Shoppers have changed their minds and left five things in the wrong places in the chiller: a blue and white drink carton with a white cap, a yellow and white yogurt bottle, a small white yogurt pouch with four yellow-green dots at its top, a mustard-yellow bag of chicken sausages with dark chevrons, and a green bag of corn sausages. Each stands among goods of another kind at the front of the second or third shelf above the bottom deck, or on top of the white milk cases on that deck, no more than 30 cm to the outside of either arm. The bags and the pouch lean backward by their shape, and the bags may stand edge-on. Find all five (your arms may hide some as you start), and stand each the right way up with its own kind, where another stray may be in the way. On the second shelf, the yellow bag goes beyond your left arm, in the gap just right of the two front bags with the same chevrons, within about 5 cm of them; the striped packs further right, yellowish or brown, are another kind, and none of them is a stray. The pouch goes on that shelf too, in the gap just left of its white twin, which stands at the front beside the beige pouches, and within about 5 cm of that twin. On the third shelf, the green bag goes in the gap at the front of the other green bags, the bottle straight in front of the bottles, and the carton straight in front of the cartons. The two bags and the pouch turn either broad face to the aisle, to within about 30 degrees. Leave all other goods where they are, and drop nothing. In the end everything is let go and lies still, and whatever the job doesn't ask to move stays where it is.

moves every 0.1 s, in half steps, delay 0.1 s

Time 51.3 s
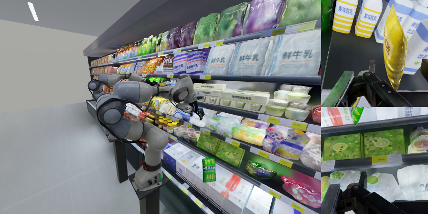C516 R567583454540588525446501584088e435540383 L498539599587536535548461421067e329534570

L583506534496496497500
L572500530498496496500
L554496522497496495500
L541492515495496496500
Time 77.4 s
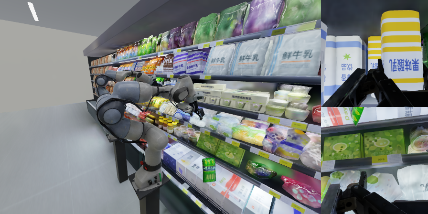C516 R567583454540588525446501584088e435540383 L507544621570545555438500578046e349521564

L504502503
hold
hold
hold
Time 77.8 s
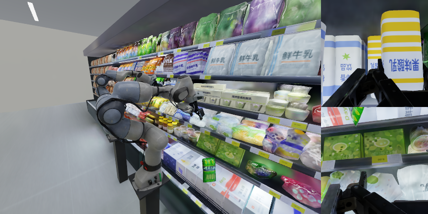C516 R567583454540588525446501584088e435540383 L508544621570545556438500578046e350521564

hold
hold
L499502498498500501540
L500500500498500501540
L500500500498500501540
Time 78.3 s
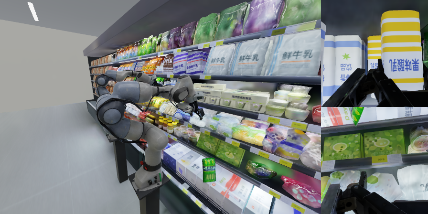C516 R567583454540588525446501584088e435540383 L508544621570545556438500578050e350521564

L499500498498500501534
L500496496500500500523
L498494496500500500511
L496492497
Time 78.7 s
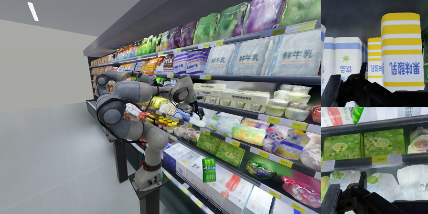C516 R567583454540588525446501584088e435540383 L508545622570545555438500578088e350521564

L497494499
L497496499
L496498497
L496500497
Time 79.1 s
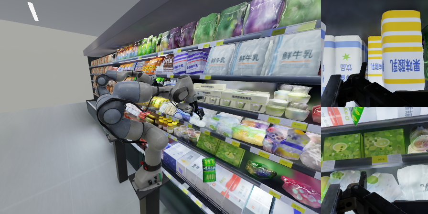C516 R567583454540588525446501584088e435540383 L508544622570545555438500578088e350521565

L496500497
L496500497
L496500497
L496500497
L496500497
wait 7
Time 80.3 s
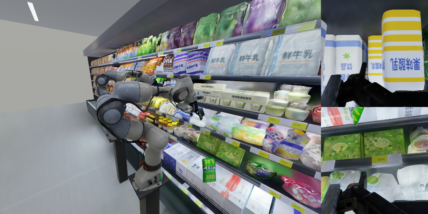C516 R567583454540588525446501584088e435540383 L508544621570545555438501578088e350521564

hold
L483500493
L467496488
L450494481
L436492477500498500500
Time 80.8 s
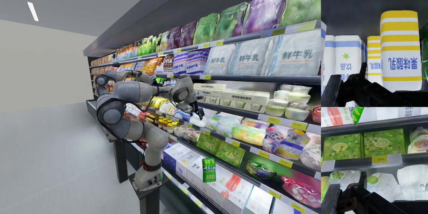C516 R567583454540588525446501584088e435540383 L506543621569546556437500578088e347523564

L426492480
L420494485501498497500
L411498499500498496500
L404502509499498494500
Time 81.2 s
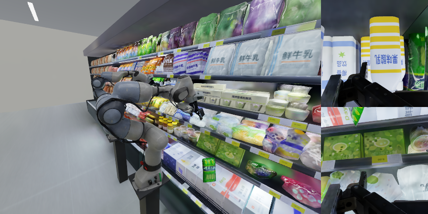C516 R567583454540588525446501584088e435540383 L495541619568545558436500577088e337529563

L388504527497498495500
L373506537495500496500
L375502538495504498500
L381500530494508501500e404610518
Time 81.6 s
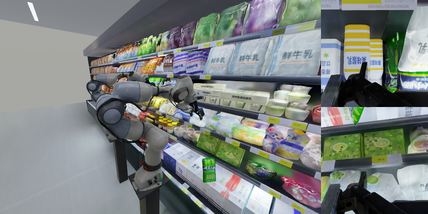C516 R567583454540588525446501584088e435540383 L479541625567545559434501575088e325539562

L410500517495512503500
L436500511498514505500
L468502503499512503500
L490502498500508500500
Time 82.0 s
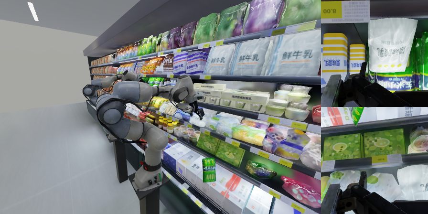C516 R567583454540588525446501584088e435540383 L466541628568548555437500578088e315550563

L503500496
L505500497
L504498500
L504496500
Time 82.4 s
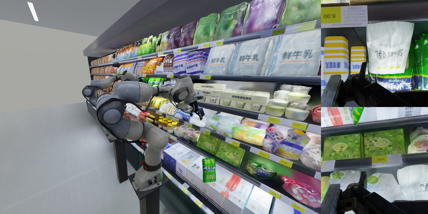C516 R567583454540588525446501584088e435540383 L465542628569548554439499579088e314553565

L504496500
L504496500
L504496503
L502494504
L502494504
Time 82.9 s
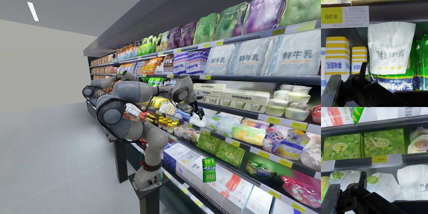C516 R567583454540588525446501584088e435540383 L466542627569549553439500579088e313553565

L501494502
L501494502
L499496503
L499496503
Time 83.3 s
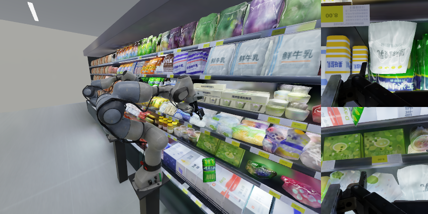C516 R567583454540588525446501584088e435540383 L466542627570548553440500580088e313553566

L499496503
L516506514
L534516523
L552528531
L567542537
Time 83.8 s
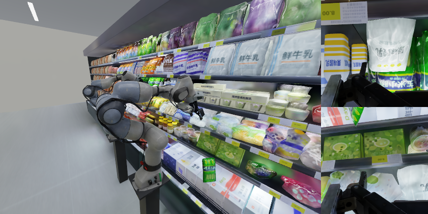C516 R567583454540588525446501584088e435540383 L467541629571546553440499580088e314551566

L566542536
L558538533496496502500
L542524530496494502500
L529514530498492501500
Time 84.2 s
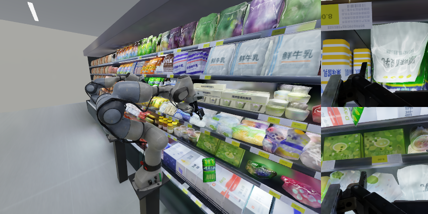C516 R567583454540588525446501584088e435540383 L475547632572547551442500581088e319545568

L522510529498492501500
L519510528500492500500
L519512528498494501500
L522512529497494499500
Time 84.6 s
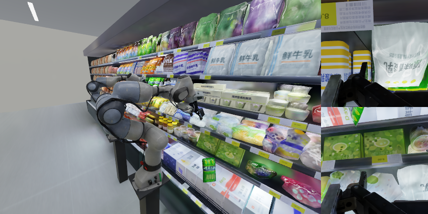C516 R567583454540588525446501584088e435540383 L478549634571547552442499581088e323541568

L522512529497494499500
L522512529498492501500
L524514528498492501500
L524514528498492501500
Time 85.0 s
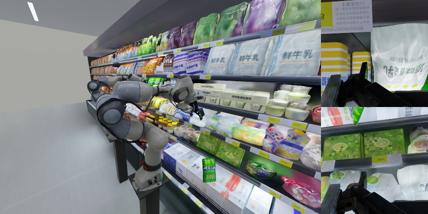C516 R567583454540588525446501584088e435540383 L480550635572547552442500581088e325538569

L525514530498492501500
L523516531498492501500
L518516527498494501500
L516514521498494501500
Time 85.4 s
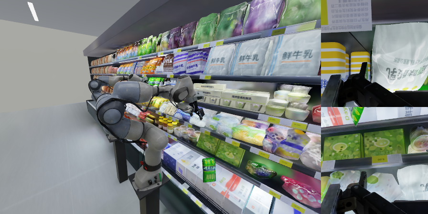C516 R567583454540588525446501584088e435540383 L482550637572547552441499581088e327536568

L512514519496494500500
L508512516496494500500
L508512516496494500500
L507510514497494499500
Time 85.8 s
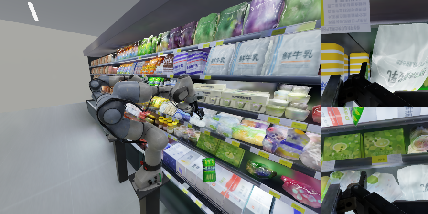C516 R567583454540588525446501584088e435540383 L482551638571547552441499581088e328535568

L507506514
L506502511
L504498507501496502460
L501496502501498502460
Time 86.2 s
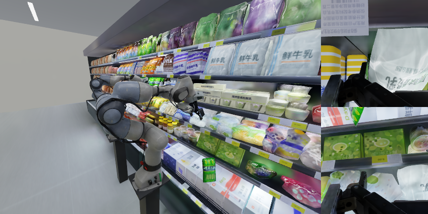C516 R567583454540588525446501584088e435540383 L483553639570547553440501580087e330533568

L499494498501500502460
L496498497500500500460
L496498497500500500460
L496498497500500500460
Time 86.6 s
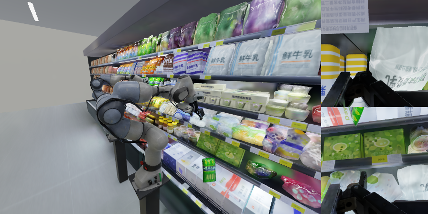C516 R567583454540588525446501584088e435540383 L484552640570547553439500580073e331532568

L496498497500500500460
L496498497
L496498497
L496498497
L496498497
L496486497
L496474497
L496462497
